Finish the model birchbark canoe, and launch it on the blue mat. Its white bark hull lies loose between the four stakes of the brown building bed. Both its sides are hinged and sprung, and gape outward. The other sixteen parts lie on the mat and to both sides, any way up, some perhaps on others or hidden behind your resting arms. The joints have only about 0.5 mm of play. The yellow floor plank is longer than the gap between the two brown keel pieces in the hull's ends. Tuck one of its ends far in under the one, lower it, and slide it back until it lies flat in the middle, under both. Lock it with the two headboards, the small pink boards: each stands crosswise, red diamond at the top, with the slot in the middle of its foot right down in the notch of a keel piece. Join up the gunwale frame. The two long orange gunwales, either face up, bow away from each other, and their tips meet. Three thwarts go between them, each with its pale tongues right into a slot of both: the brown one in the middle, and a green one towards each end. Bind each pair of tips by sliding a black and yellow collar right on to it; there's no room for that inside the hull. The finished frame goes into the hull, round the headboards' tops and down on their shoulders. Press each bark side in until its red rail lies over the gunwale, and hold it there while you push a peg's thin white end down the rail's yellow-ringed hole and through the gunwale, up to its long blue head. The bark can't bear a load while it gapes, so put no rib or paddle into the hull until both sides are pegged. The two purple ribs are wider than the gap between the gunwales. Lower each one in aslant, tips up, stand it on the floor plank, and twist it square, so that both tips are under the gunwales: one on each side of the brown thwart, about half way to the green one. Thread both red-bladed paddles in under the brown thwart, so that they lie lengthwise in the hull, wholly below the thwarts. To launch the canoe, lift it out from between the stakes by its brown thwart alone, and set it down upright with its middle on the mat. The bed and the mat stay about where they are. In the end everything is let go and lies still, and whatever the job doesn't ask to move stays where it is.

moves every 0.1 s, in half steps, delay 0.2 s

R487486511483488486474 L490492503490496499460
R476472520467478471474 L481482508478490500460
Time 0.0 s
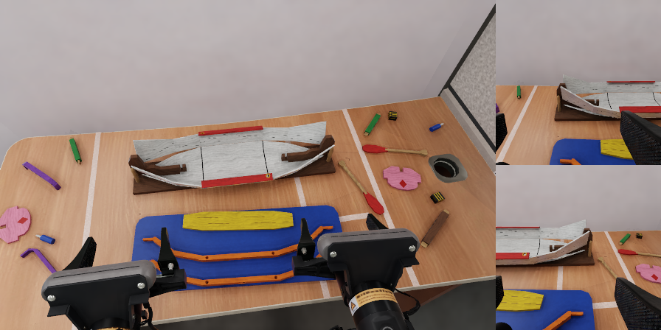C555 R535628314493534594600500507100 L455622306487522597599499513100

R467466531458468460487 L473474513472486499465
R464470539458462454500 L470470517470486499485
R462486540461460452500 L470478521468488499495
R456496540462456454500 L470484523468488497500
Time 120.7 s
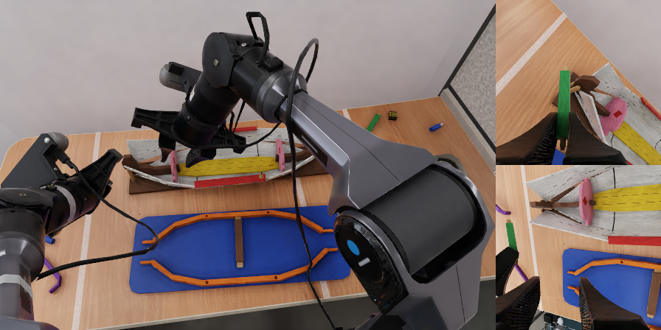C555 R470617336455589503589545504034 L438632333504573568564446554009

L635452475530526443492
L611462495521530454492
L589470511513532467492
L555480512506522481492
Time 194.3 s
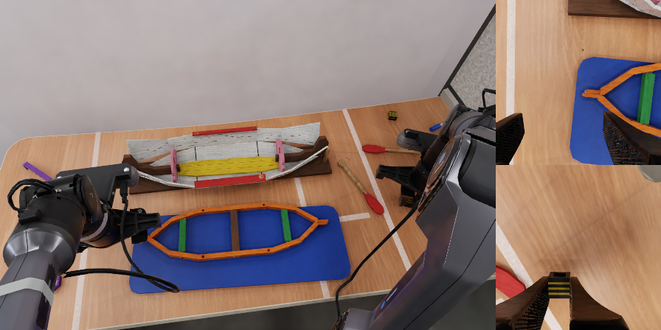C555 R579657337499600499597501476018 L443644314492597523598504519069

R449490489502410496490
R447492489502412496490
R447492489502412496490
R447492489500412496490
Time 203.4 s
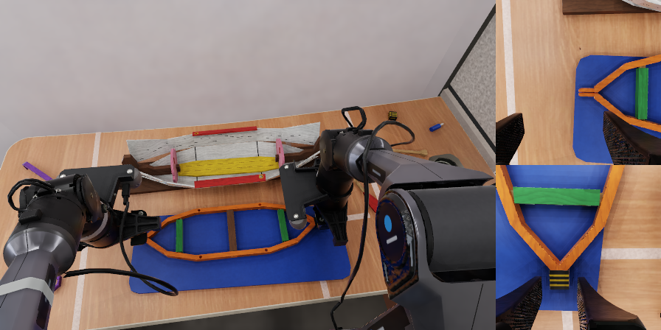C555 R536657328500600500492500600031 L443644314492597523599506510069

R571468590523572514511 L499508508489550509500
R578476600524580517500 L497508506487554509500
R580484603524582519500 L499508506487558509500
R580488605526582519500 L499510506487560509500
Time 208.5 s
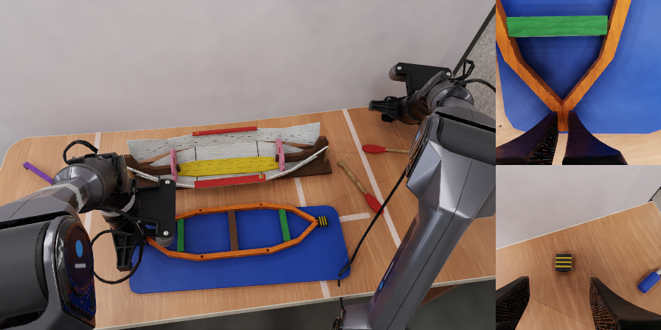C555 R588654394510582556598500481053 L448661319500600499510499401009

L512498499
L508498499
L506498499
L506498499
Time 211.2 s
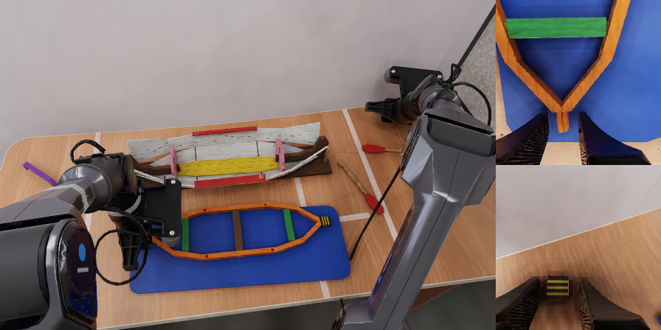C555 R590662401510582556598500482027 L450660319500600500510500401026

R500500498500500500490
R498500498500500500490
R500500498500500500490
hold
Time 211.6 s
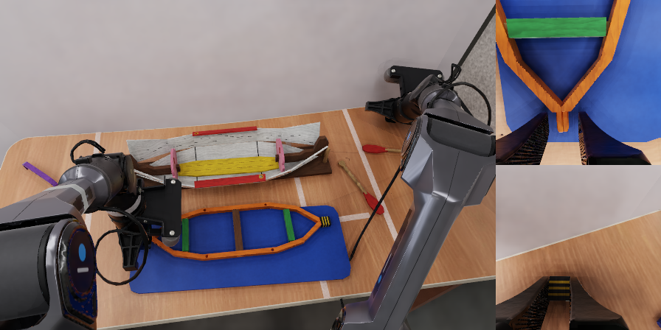C555 R590662401511582557598500482017 L450660319500600500510500401026

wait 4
R496472498 L500484502
R494442495 L500470500
R477404486 L496466500502496498500
R460378476498498500490 L492470497502492498500
R428380461498496500490 L482476496502480498500
R401398446498494502490 L474478495504470498500
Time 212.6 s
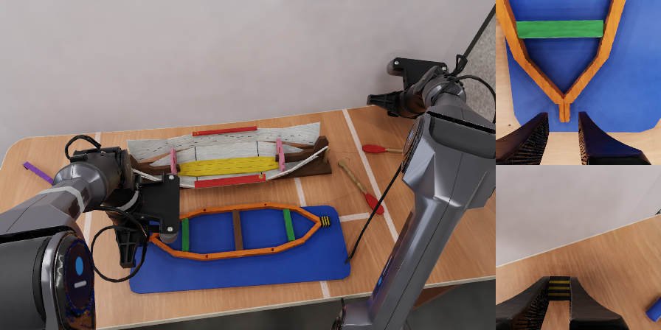C555 R588653400510581557598500482017 L450656319499600500511500401026

R378430433496494502490 L465478492508458499500
R366450430496494502490 L457478492510450499500
R363468428498494502490 L451480489510442497500
R365476428500494500490 L449482487510438497500
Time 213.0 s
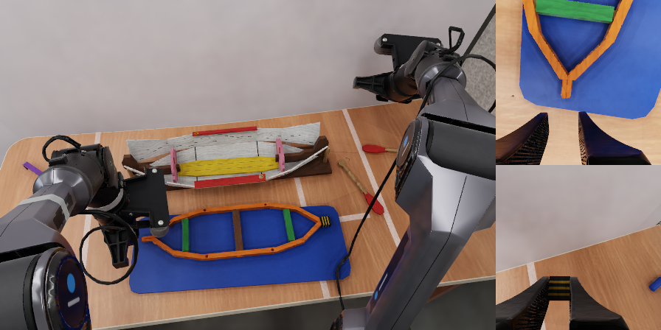C555 R572636392508581558599501485017 L444652319498600503527504404026

R364486430502494500490 L447482487510436497500
R364490432502494500490 L447480487513434495500
R364498432 L445480488513432495500
R364502432502496500490 L443478490515432495500
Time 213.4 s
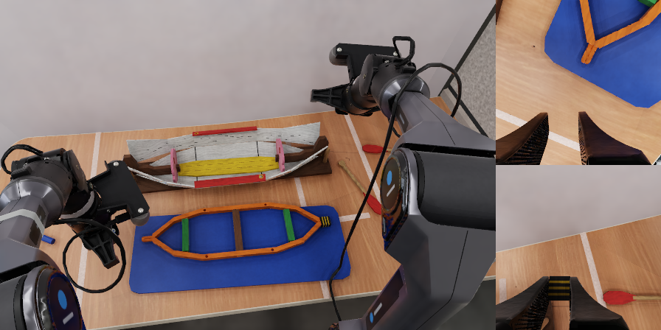C555 R548632379505582556599501490018 L435649316496600508558509419026

R366506432502496500490 L441478492515430495500
R368510432502494500490 L439476492517430496500
R368514432 L439476492516430498500
R368518428500496500490 L439476492518430498500
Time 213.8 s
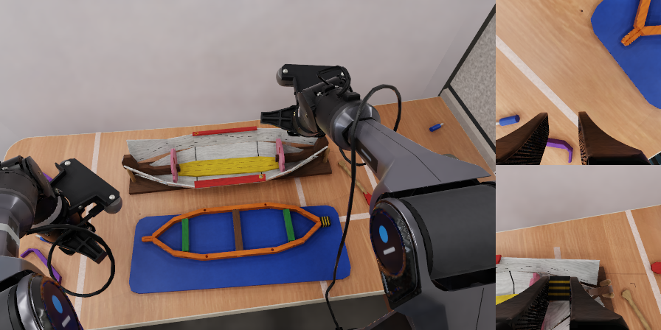C555 R524633367503583556600501494018 L425646313493599512584513448026

R370520429 L439478492518430498500
R374522429500498498490 L437478492519432496500
R376528429 L436478494518432498500
R376536431500498496490 L434476495520432498500
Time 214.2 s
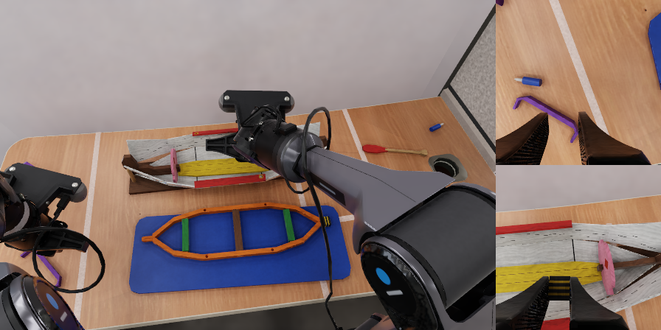C555 R500636355499582557600502499018 L415642310488598515598515485026

R376536433 L436480496520432498500
R375532439502498496490 L434482495520434498500
R375532439 L436484498520438498500
R377532441502500496490 L438484498520440500500
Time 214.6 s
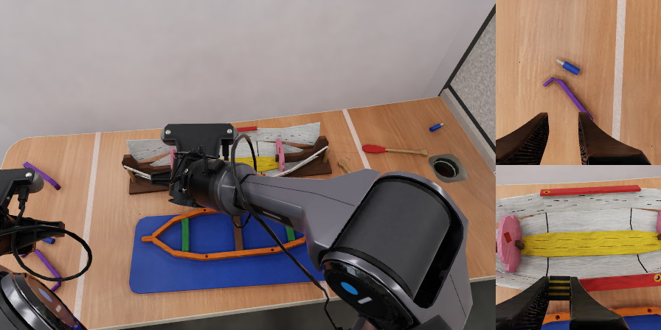C555 R477642342496582557600502503018 L405638308482597518596514523026

R377534439502500496490 L442486498518444500500
R377536439502498498490 L446486501518448500500
R401532450 L454490501514460501500
R423528462 L462492502512470501500
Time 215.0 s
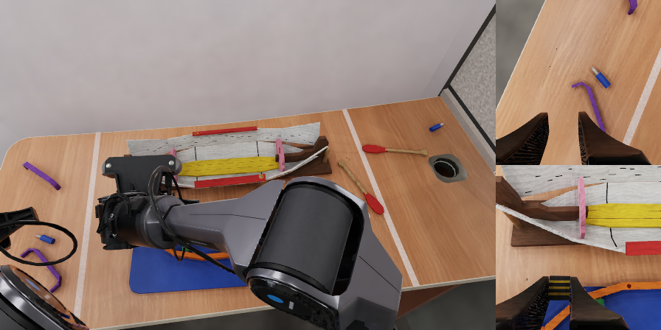C555 R457647332495582556600502506018 L397636306477595518585511552026

R450520475502504496490 L474498503508482503500
R464516482502504496490 L483500504504492502500
R471514487 L487500507
R473514487 L489502507
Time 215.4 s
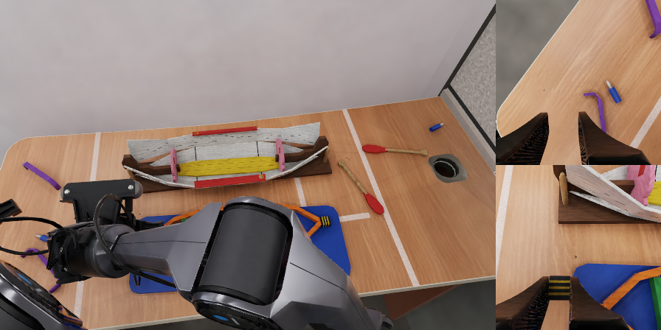C555 R441652324493582556600502509018 L392634305474595519573507568026

R473514487502502496490 L489502505
R471514487 L489502505
R471514487 L491500505
R473516485 L493500505
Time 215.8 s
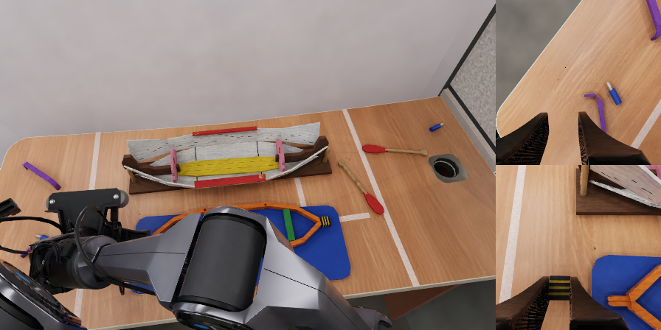C555 R435655321493582556599502510018 L391635305473595519573507568026

R481518490 L496500502
R488520495
R498524502
R504528504
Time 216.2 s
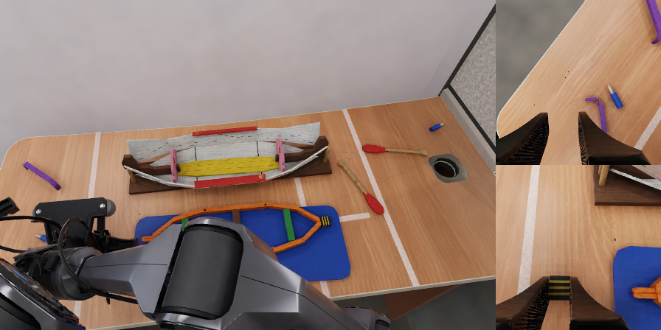C555 R430657318492582556599502511018 L390635306472594519572507569026

R504520504
R502512504
R501506506
R501504506
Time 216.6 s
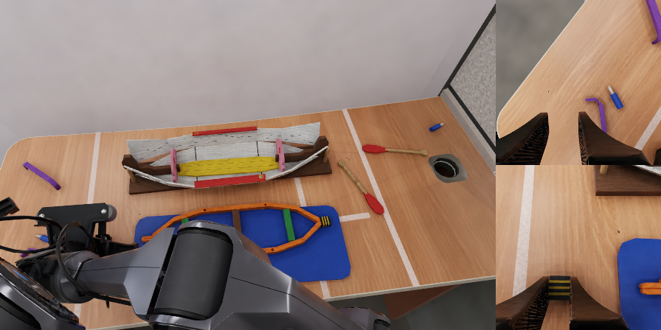C555 R430661318494583556600501509018 L390635306472594519572507569026

R501504506
R502502504
hold
hold
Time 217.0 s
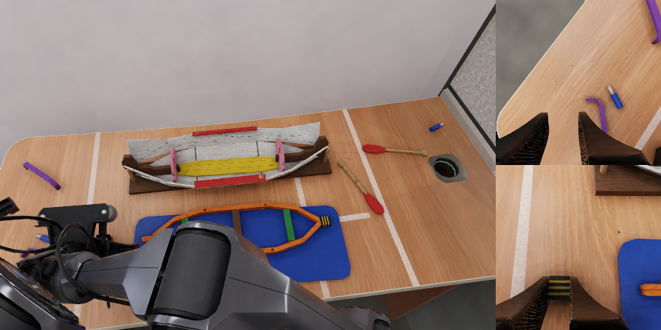C555 R430661318494582557600501509018 L390635306472594519572507569026

hold
hold
R502500500500500500517
R500500500500500500517
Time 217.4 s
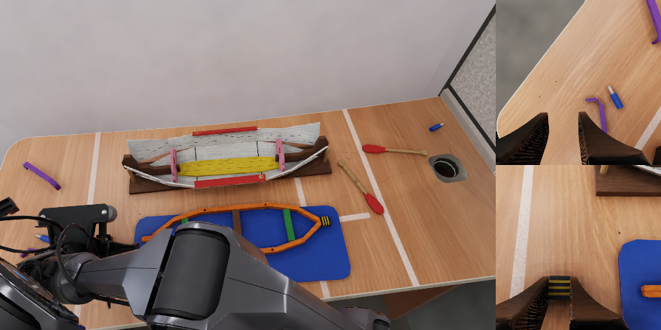C555 R430661318494582557600501509018 L390635306472594519572507569026

R500500500500500500511
hold
hold
hold
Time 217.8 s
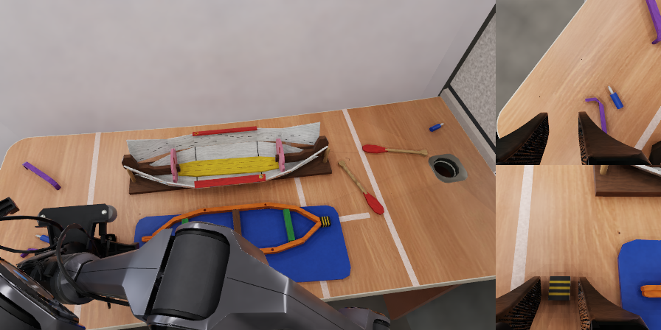C555 R430661318495582557600501509033 L390635306472594519572507569026

R502486500
R502472500
R504466504
R503462508
R503466512
R505472515
R512476519
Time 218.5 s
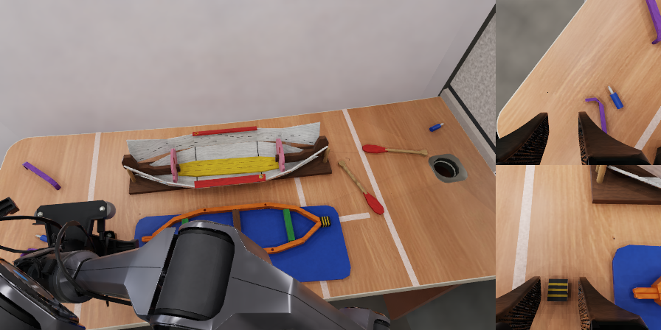C555 R431658319495581558600499509033 L390635306472594519572507569026

R519476526498504502500
R531476527
R542478526496504500500
R559478528494504499500
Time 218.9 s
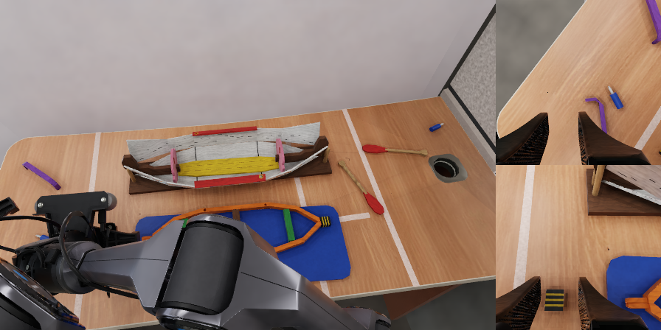C555 R432655322495581558600500509033 L390635306472594519572507569026

R571478529492504501500
R599474534490504503500
R619472536490506503500
R635472534490506503500 L506500503500502500500
